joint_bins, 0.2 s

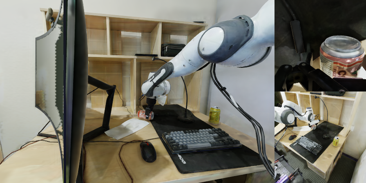R joints 10 64 5 -63 -8 141 -44, 808 179 31, 24 3 -97, -83 53 -19, 86. Camera 17 399 355, 97 -16 -16, -16 -99 1

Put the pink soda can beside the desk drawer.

130 128 126 128 129 128 128 130
